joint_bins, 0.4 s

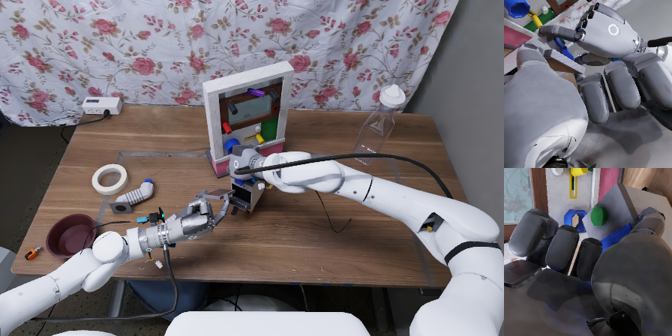R joints 6 -44 -74 -115 -68 18 42, 562 9 179, 58 -30 -76, -47 -88 -1, 70, tips -49 -129 235, -47 -216 236, -13 -144 135, 8 -147 132, 29 -154 129. L joints 48 74 51 -108 134 41 30, 460 115 201, 96 -26 13, -29 -92 27, 52, tips -65 136 226, -66 200 227, -25 147 126, -5 153 128, 13 161 121. Camera -9 17 968, 59 -1 -81, 1 -100 2

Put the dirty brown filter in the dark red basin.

128 128 128 128 128 128 128 73 128 128 128 128 128 128 128 128 128 128 128 128 128 128 128 152 93 116 155 114 168 124 18 128 128 128 128 128 128 128 128 128 128 128 128 128 128 128
